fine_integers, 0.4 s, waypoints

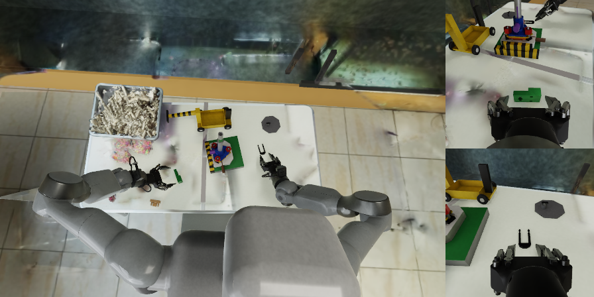R 498 -170 23, 72 23 -65, 30 -95 0, 47. L 356 292 54, 29 -63 -72, -91 -42 0, 84. Camera 70 47 1388, 32 0 -95, 5 -100 1
49815,-17034,2327,-27129,-4141,-12463,4667,35579,29192,5381,21787,-13955,8842,8433

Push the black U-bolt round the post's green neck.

51252,-16442,532,-27191,-4018,-12450,4752,35580,29192,5381,21772,-13962,8839,8500
